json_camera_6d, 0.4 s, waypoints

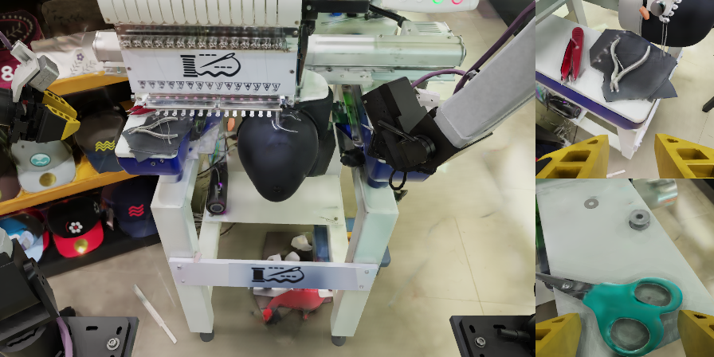R 252 -61 736, 31 -13 94, 93 26 -27, 63. L -339 -101 688, 74 11 66, 47 62 -63, 30. Camera 510, 0 -69 -72
{"right": {"position": [0.252, -0.061, 0.736], "rotation": [0.210, -0.956, -0.204, 0.926, 0.261, -0.274], "gripper": 0.063}, "left": {"position": [-0.339, -0.101, 0.688], "rotation": [0.479, -0.775, -0.413, 0.468, 0.623, -0.627], "gripper": 0.030}}

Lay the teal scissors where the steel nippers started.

{"right": {"position": [0.255, -0.084, 0.692], "rotation": [0.199, -0.962, -0.187, 0.930, 0.246, -0.272], "gripper": 0.063}, "left": {"position": [-0.339, -0.101, 0.688], "rotation": [0.479, -0.774, -0.414, 0.468, 0.624, -0.626], "gripper": 0.031}}
